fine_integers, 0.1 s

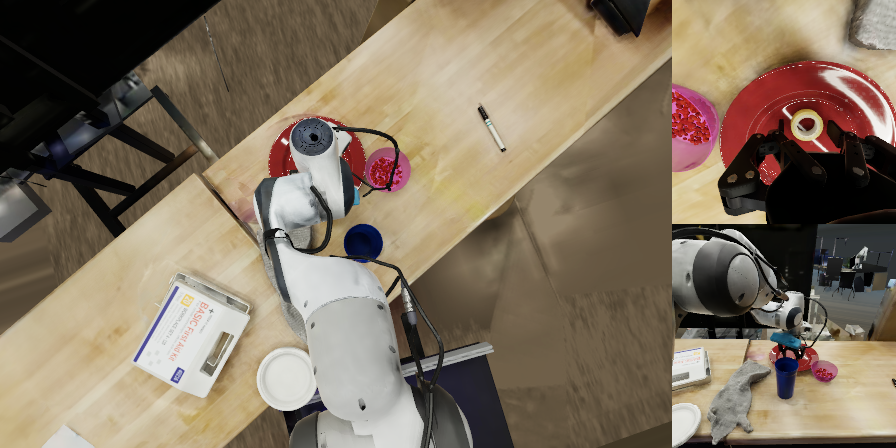R 646 -47 20, -1 -1 -100, 16 99 -1, 66. Camera 459 -26 897, 7 -3 -100, -30 -95 0
64631,-4715,1958,-2511,-31266,93,6575

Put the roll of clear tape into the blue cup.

64627,-4619,1844,-2496,-31227,8,6231
